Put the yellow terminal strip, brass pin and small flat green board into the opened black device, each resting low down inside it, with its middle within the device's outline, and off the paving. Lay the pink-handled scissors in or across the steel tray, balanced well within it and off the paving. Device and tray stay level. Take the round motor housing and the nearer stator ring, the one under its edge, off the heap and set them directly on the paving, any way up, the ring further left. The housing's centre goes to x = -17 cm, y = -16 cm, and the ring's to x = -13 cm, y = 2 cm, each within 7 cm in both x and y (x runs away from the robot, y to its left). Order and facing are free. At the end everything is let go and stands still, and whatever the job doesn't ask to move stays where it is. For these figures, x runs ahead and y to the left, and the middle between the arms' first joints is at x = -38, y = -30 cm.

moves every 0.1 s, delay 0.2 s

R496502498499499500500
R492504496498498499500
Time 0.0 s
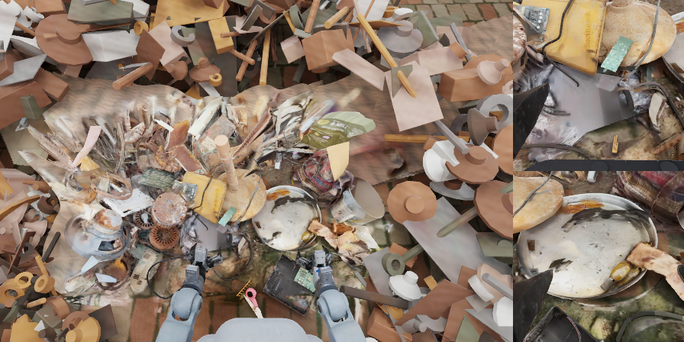C562 R552830340488556582599502513102e587774192 L445828341512554583599498487102e417776190

R483508491496495498500
R477510489495494497500
R473512487495493497500
R472513487495492498500e514498511
R472514486494492497500e516499513
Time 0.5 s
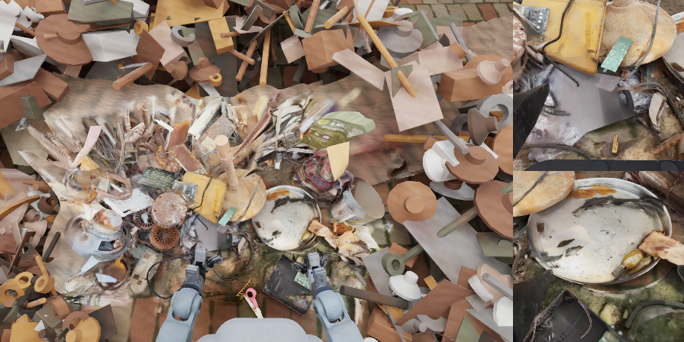C562 R544835335485562577598500520102e588774194 L445828341512554583599498487102e417776190

R472514486494492496500
R470514485494492497500
R472514486494492497500
R472514486493492497500e507504517
R471514486493492498500e508504520
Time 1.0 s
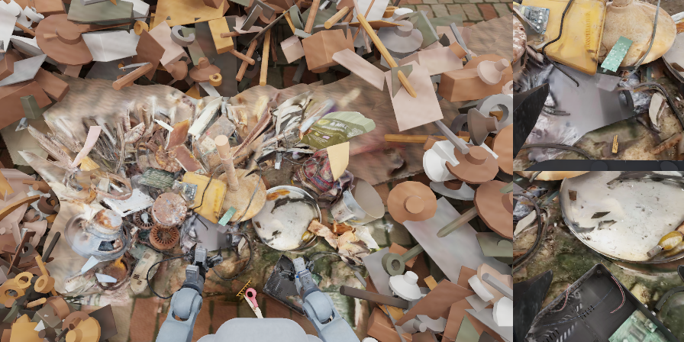C562 R530842327478571567594497533102e592775200 L445828341512554583599498487102e417776190

R472514487494492497500
R473515486494492497500
R473515486494491496500
R473514486494491496500
R472514487495491496500
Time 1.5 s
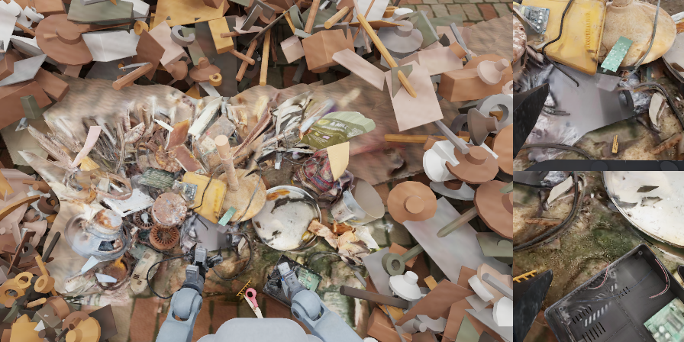C562 R516850319474579555589498545102e599775216 L445828341512554583599498487102e417776190

R473514487495491496500
R473515486494491496500e504496555
R474515487494491496500e500495555
R474514489495492496500
R474514488495492496500
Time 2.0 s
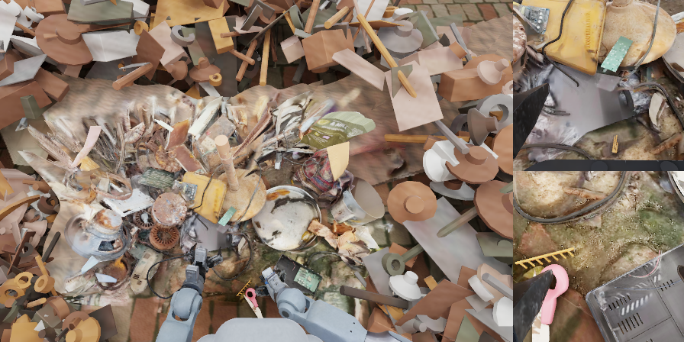C562 R502857311471586542582499558102e603773241 L445828341512554583599498487102e417776190

R475514487495492497500e487497545
R479513491496493497500
R486510495497495497500
R488508494497496497500e489496526
R491507495498496498500e491494526
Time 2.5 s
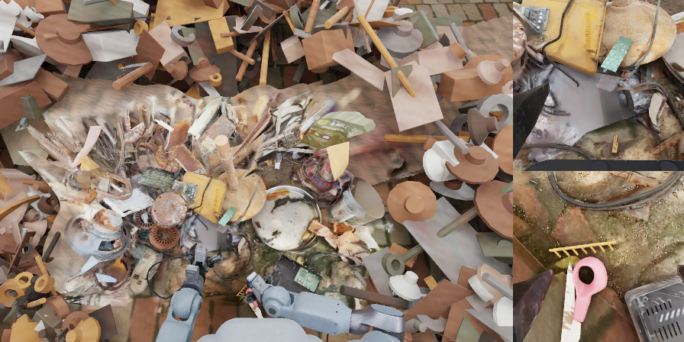C562 R490863304471591531574501567102e597772259 L445828341512554583599498487102e417776190

R490505498499496499500
R493506497498497498500
R493505496498498499500e492494519
R496503498e495490522
R499503501500498498500
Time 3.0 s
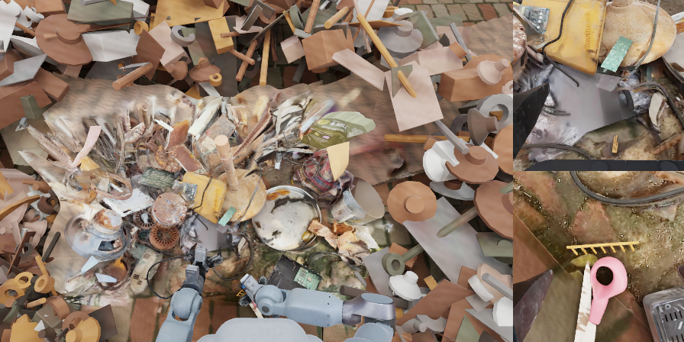C562 R485866301472593525571503570102e593771267 L445828341512554583599498487102e417776190

R496503499
R494503498499498499500
R497503498e494489522
R500502499e497488521
R503500504
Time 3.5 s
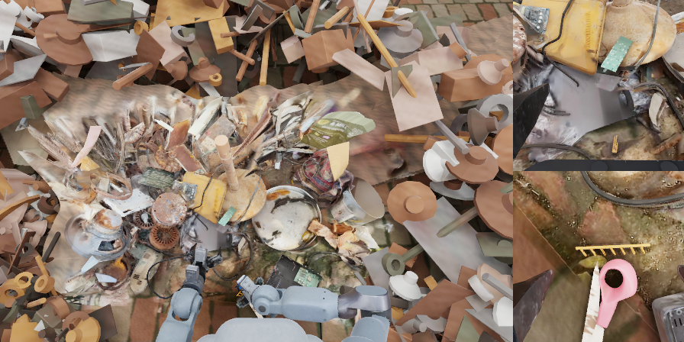C562 R483867299472593523570503572102e590769273 L445828341512554583599498487102e417776190

R502501501
hold
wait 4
R500504502
R500507504
R498514506e490493516
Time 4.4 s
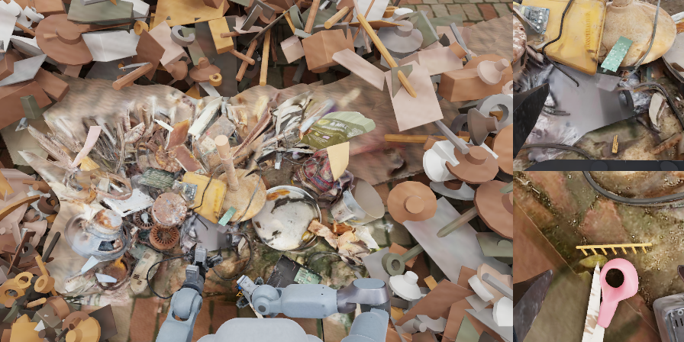C562 R484868301473593524569502572102e588766278 L445828341512554583599498487102e417776190

R496519508e486492521
R497522509
R497521506
R497516503
R497513501e488496512
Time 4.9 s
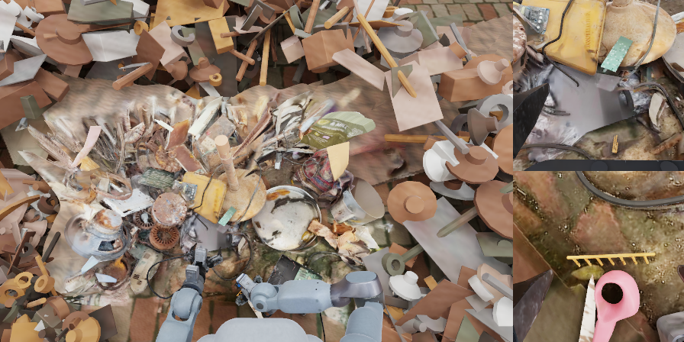C562 R482876304473593524569502572102e584765283 L445828341512554583599498487102e417776190

R497512500e488494514
R498509503
R499508502
R498507501
R497508501e491498506
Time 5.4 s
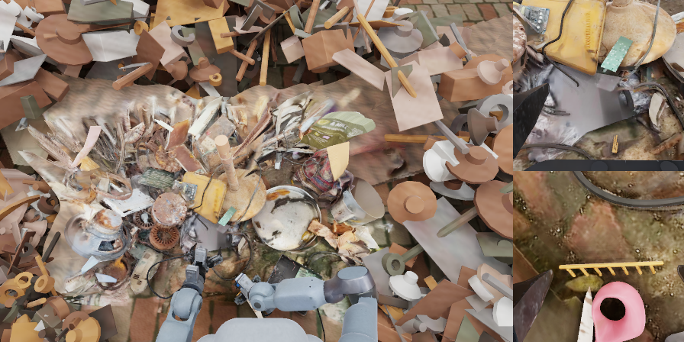C562 R481881305473593524569502572102e579765287 L445828341512554583599498487102e417776190

R497508499e491498507
R498506501
R499503501499500500460
R499501499499500500460
R499499500500500500460
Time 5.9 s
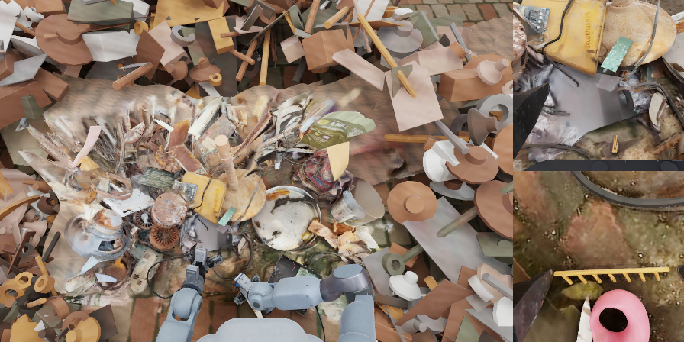C562 R480885306473593523569502572094e577764288 L445828341512554583599498487102e417776190

R499499500500500500460
R499499499500500500460
R498499499500500500460
R498499499
R498500498
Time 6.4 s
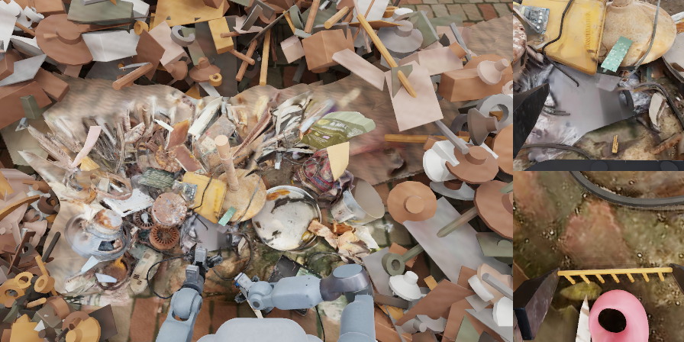C562 R480884306473593524569502572091e576764288 L445828341512554583599498487102e417776190

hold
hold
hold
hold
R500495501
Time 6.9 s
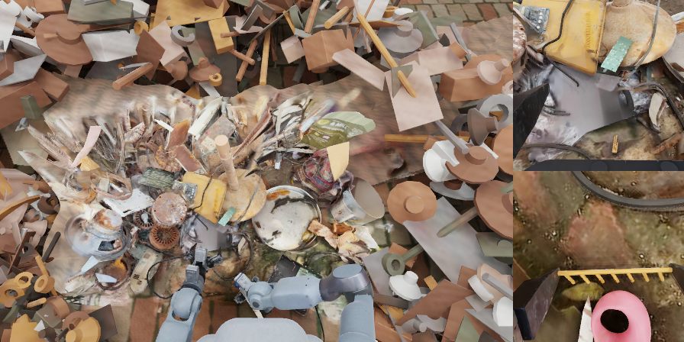C562 R480884306473593524569502572091e577764288 L445828341512554583599498487102e417776190

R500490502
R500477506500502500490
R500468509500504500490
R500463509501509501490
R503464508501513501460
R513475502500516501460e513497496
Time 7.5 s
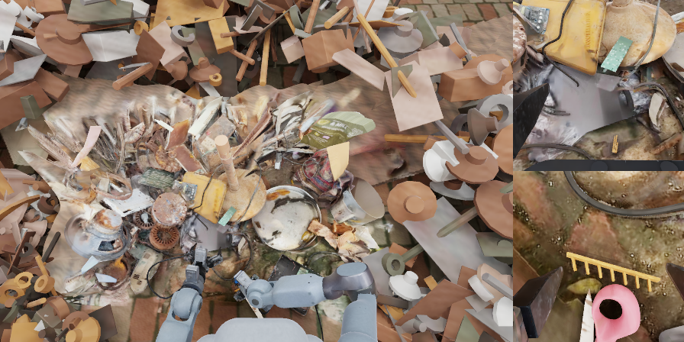C562 R481874308476594525574501567068e580762289 L445828341512554583599498487102e417776190

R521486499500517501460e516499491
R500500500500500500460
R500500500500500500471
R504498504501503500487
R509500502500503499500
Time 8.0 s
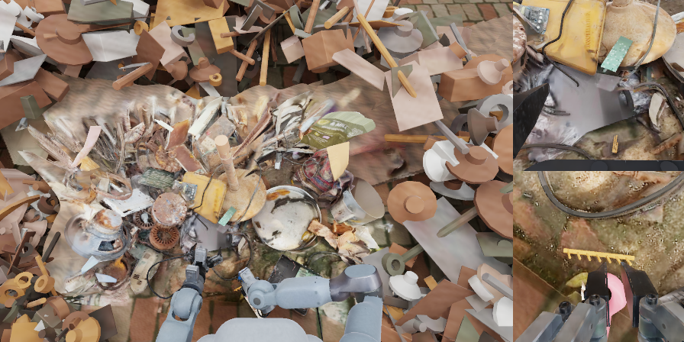C562 R484867308479593529583502555000e584762287 L445828341512554583599498487102e417776190

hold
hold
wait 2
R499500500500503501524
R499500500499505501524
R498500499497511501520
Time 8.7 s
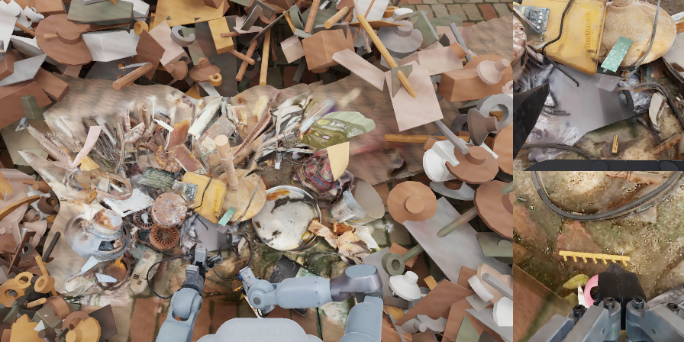C562 R486867309480593530586502552003e584762286 L445828341512554583599498487102e417776190

R497500500497515501506
R496501500497518501500
R498503499496519501500
R497502500495519501500
R498502500496519501500
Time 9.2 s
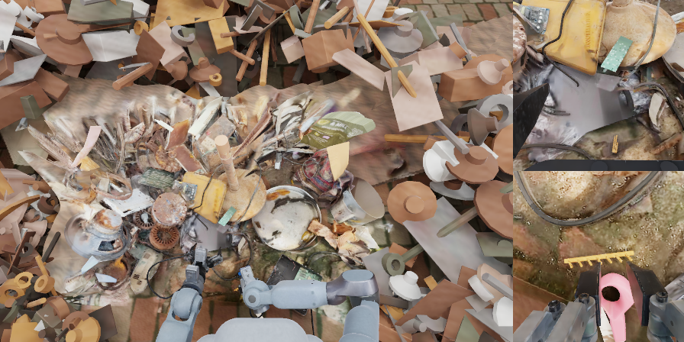C562 R485867308486595528596506528023e581767283 L445828341512554583599498487102e417776190

R497501501496519502500e490515486
R498503499496518502500e490514486
R498503500496519501500
R497502499495519501500
R497502499496519501500
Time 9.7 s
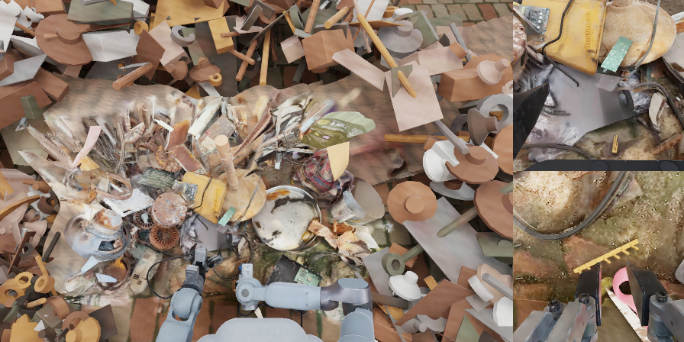C562 R484868308493597525599509494023e576773277 L445828341512554583599498487102e417776190

R499502500496519501500
R498502498495519501500
R498502500496519501500
R497502500496519501500
R498503499495519501500e491501502
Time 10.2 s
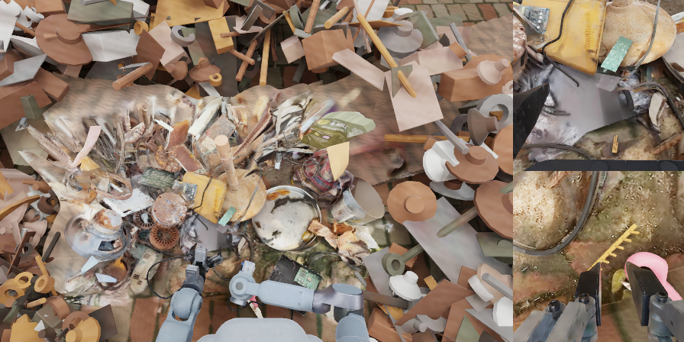C562 R482868307498598519592509461023e570777274 L445828341512554583599498487102e417776190

R498502500496519501500e493499505
R499501503497518501500
R498501501496518501500
R499502500496519501500
R498502499496519501500e493501500
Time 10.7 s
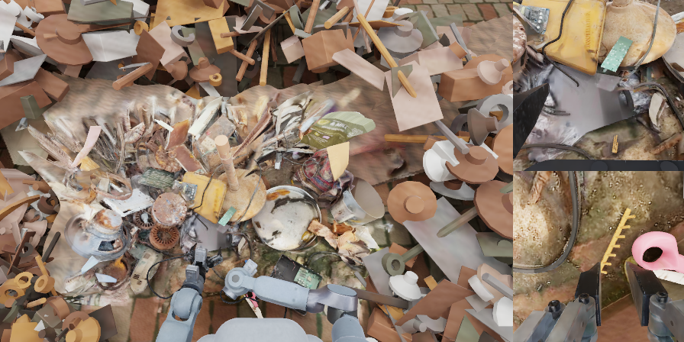C562 R481868306501599511574507433023e565779273 L445828341512554583599498487102e417776190

R498503498495519501500e494500501
R498502502496517501500
R498501503497517501500
R499502500497513500500
R500502499498509500500
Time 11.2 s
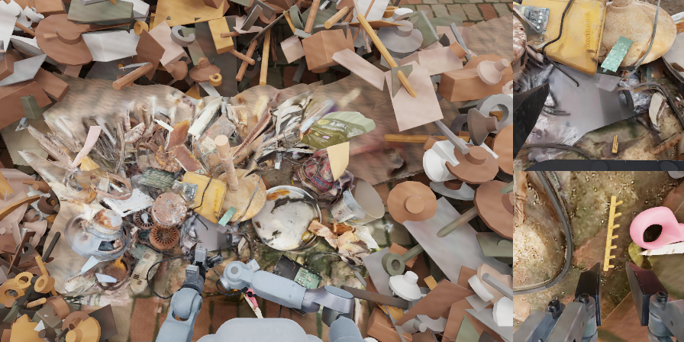C562 R479869306501600503548502412023e562780272 L445828341512554583599498487102e417776190

R501501500499504500500
hold
hold
hold
hold
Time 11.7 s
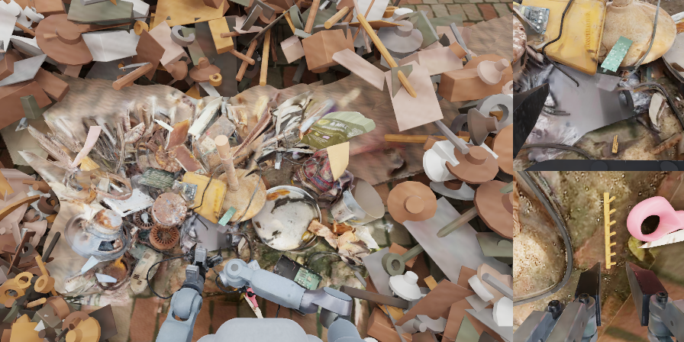C562 R479869305501600501542501409023e561781270 L445828341512554583599498487102e417776190

R502504501
R502507501
R503514501
R502518500
R502521499500501500500
R501519499
R501514499
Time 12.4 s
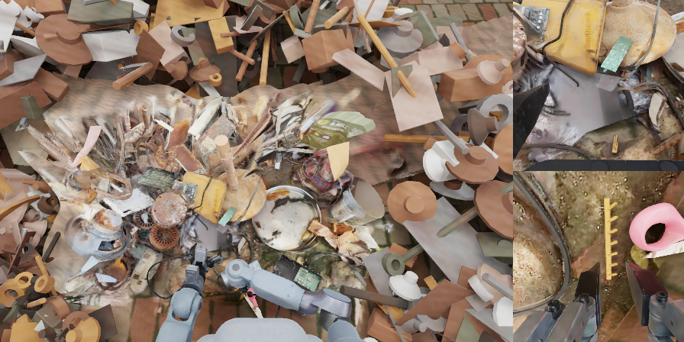C562 R480876306501600502541501409023e560782269 L445828341512554583599498487102e417776190

R501511500
R499510501
R500509500
R499508499
R500507500
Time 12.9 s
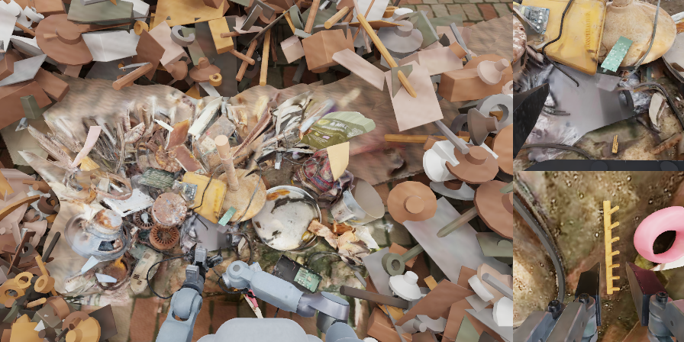C562 R480881306501600501541501409023e558783267 L445828341512554583599498487102e417776190

R499507499
R500507500
R499505500500500500477
R499502500500500500477
R499500500501500500485
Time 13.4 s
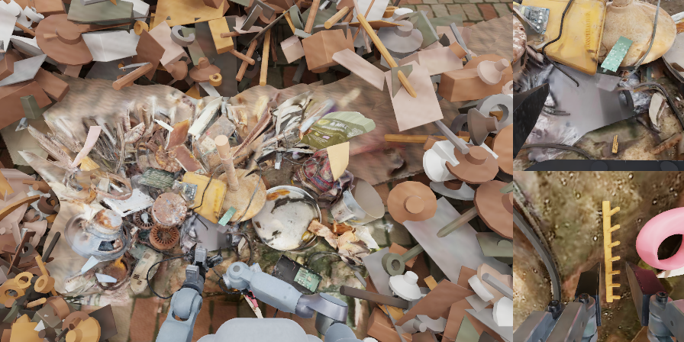C562 R481885306501600501541501409015e557783266 L445828341512554583599498487102e417776190

R499500500501500500487
R499500500500500500487
R499500501500500500487
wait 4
R500495501
R500490502
R501478505501498500490
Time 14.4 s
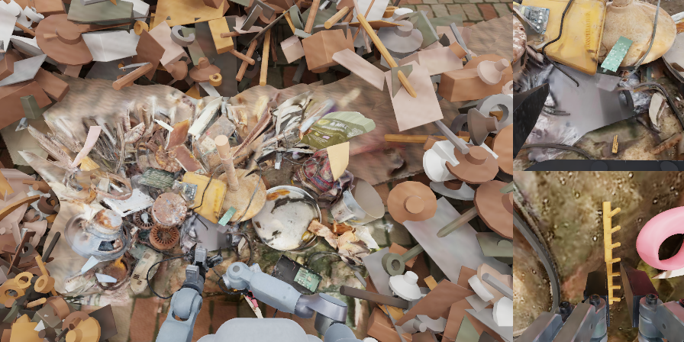C562 R480884305501600501541500409013e558783267 L445828341512554583599498487102e417776190

R501469507501495500490
R503464508501490501490
R504464508501485501490
R514474504501482500490
R519483500501480500490
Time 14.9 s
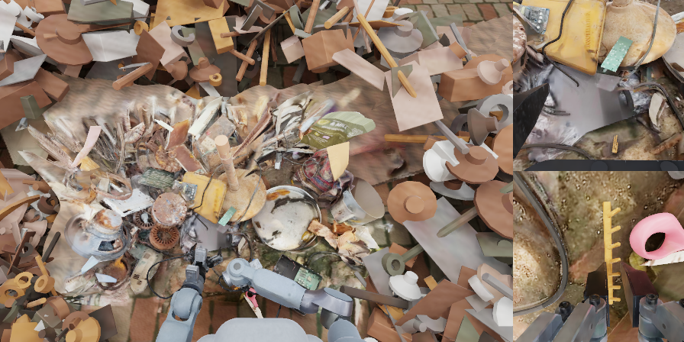C562 R482871307501600501552500415013e564780271 L445828341512554583599498487102e417776190

R529493495501480500490
R531497494501481500490e536482511
R532499493500481500490e536479512
R532498496501480500490
R532498495501480500490
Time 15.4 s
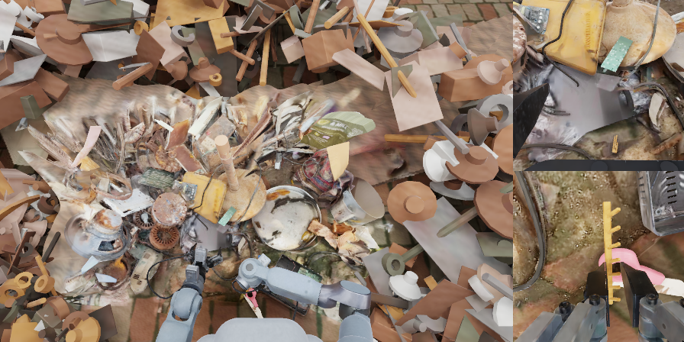C562 R496868305500600501578500438013e579773275 L445828341512554583599498487102e417776190

R532499493501480500490
R531499494501481500490
R532499493500481500490e529478504
R531499493500480500490e528476503
R533499494501480500490
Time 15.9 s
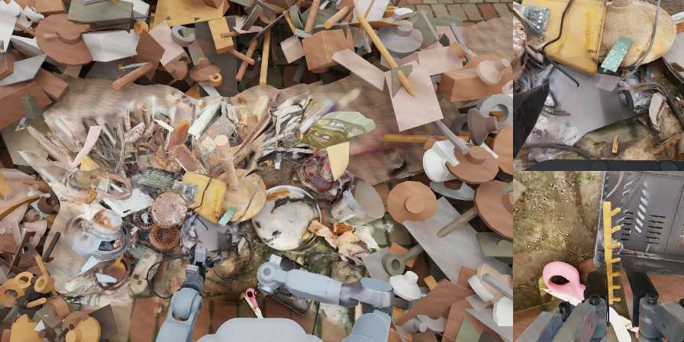C562 R512868302499600501595501469013e594764276 L445828341512554583599498487102e417776190

R532499494501481500490
R533499493500481500490
R532499493500481500490
R533500493501481500490
R526504494501484500490
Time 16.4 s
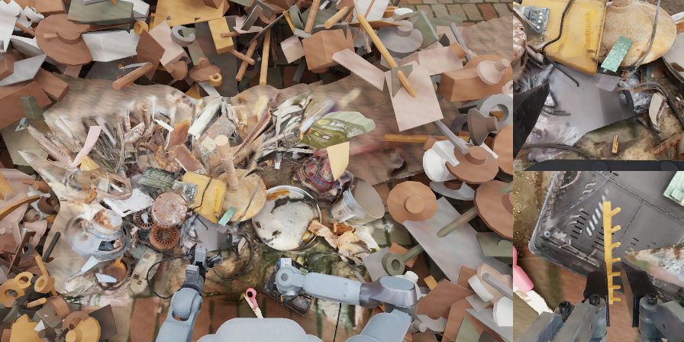C562 R528868299499600501600501504013e606755275 L445828341512554583599498487102e417776190

R521509495500487500490
R511516497500493500490
R508520500
R503517499500499499490
R502515499e494500508
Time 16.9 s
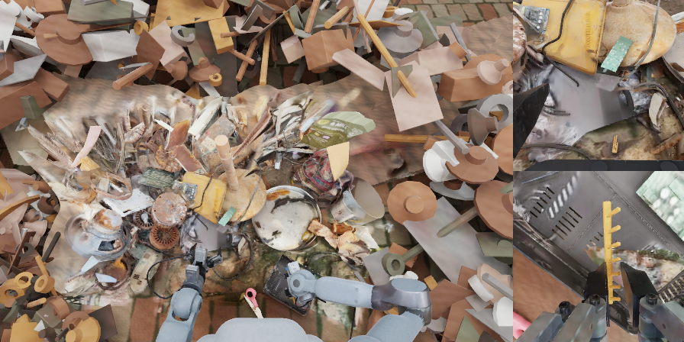C562 R536874297498600502598501522013e611750274 L445828341512554583599498487102e417776190

R501513500e494499509
R501511502
R501509502
R501508501
R501506499
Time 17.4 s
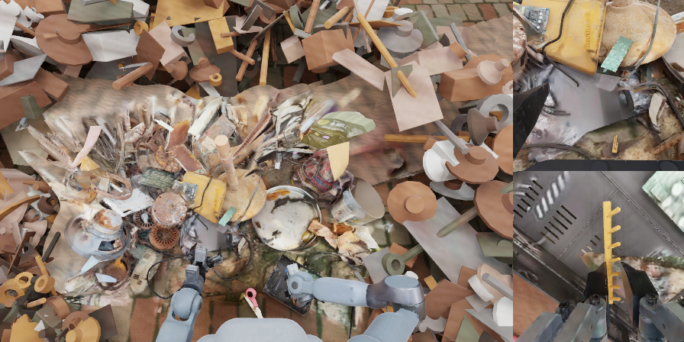C562 R537880297499600502597501523013e609751276 L445828341512554583599498487102e417776190

R500506500e497498507
R499507501e496498508
R501506502
R502504502500500500515
R500501502500500500515
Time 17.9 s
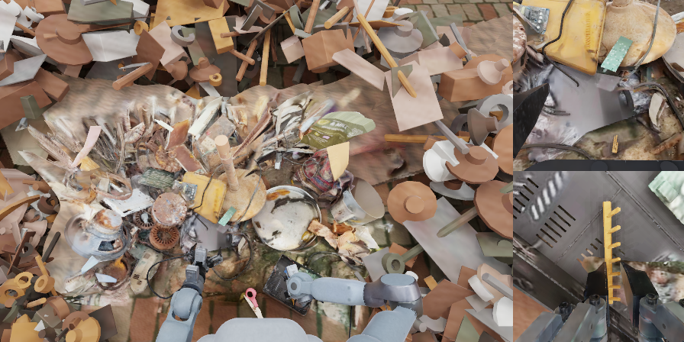C562 R537883297499600502597501523013e607752278 L445828341512554583599498487102e417776190

R500500501500500500513
R500500501500500500505
hold
hold
hold
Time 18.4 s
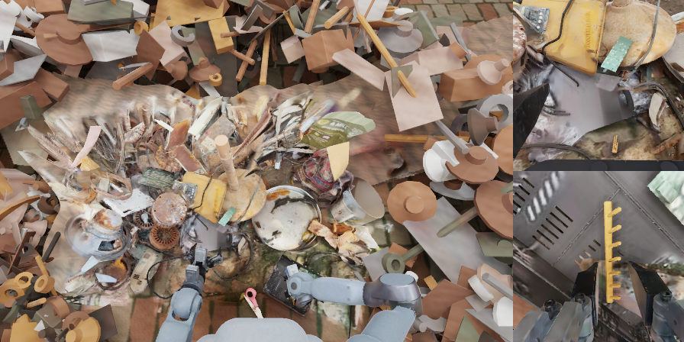C562 R537883297499600501597501523027e608751278 L445828341512554583599498487102e417776190

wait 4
R500492500
R500485500
R498470500501500501500
R496460499502499501500
R488465495504497502518
R480474490506495504518
R474487482509492505513
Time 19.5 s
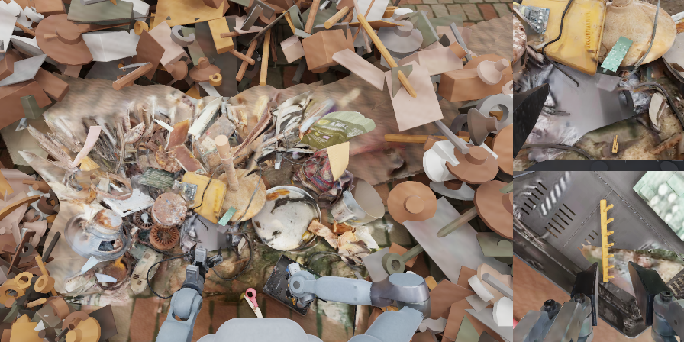C562 R536870297498600504597501524032e611747277 L445828341512554583599498487102e417776190

R472496476510491505500
R469501469509491505500
R469501472509491505500
R469501472509491505500
R470501473510491505500
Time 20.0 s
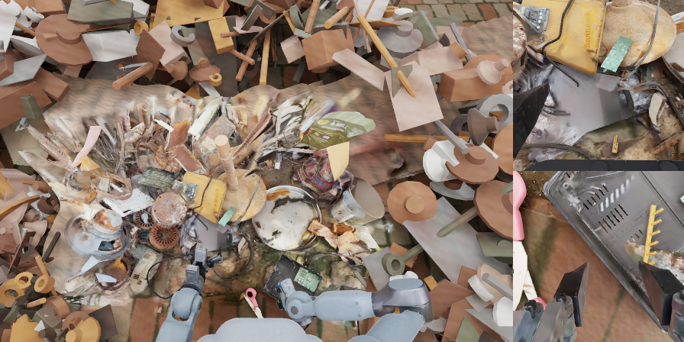C562 R522867289487597522592504538044e611750274 L445828341512554583599498487102e417776190

R471501473509492505500
R475501475508493505500
R482501481506495503500e495514489
R487501484504496502500e495512490
R488501488504496502500
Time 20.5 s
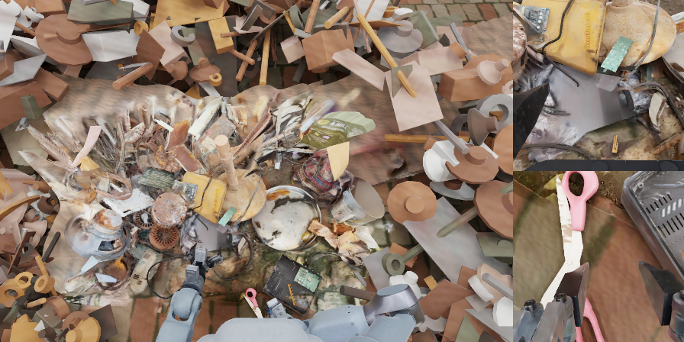C562 R510867279476590535586504551044e607758271 L445828341512554583599498487102e417776190

R489501490504497502500
R492502491503498501500
R494501493502498501500
R495500495
R495500495502499501500
